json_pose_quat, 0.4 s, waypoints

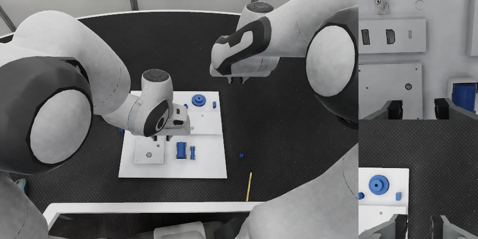R 501 -270 171, 0 0 -100, -15 -99 0, 25. L 357 21 74, -16 3 -99, -14 -99 -1, 33. Camera -11 13 809, 51 -8 -86, -14 -99 0
{"right": {"position": [0.501, -0.270, 0.171], "rotation": [0.002, 0.997, -0.075, -0.002], "gripper": 0.025}, "left": {"position": [0.357, 0.021, 0.074], "rotation": [0.008, -0.994, 0.068, 0.080], "gripper": 0.033}}

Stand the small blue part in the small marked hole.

{"right": {"rotation": [0.002, 0.997, -0.076, -0.003], "gripper": 0.026}, "left": {"position": [0.433, 0.166, 0.068], "rotation": [-0.002, -0.997, 0.077, 0.008], "gripper": 0.038}}
